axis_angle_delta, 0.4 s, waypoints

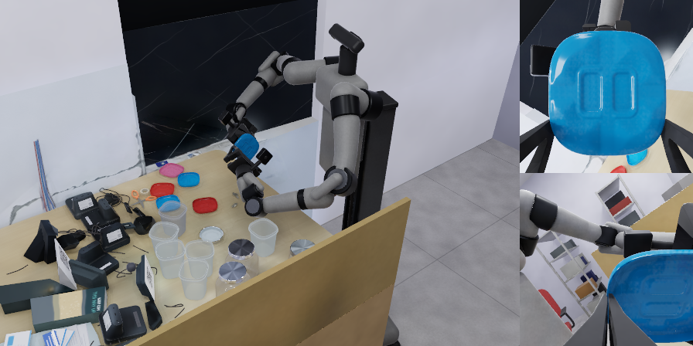R 294 -77 316, -19 95 26, 76 31 -57, 1. L 351 -39 275, -22 -98 4, -61 10 -79, 86. Camera 846 1494 1302, -29 -77 -56, -94 35 0

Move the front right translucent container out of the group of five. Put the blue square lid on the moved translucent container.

right position: 0.0 0.0 -0.2; rotation: -0.15 0.98 0.10 0.4; gripper: 0.0
left position: -0.2 -0.2 0.1; rotation: -0.78 0.11 -0.62 0.8; gripper: 8.9
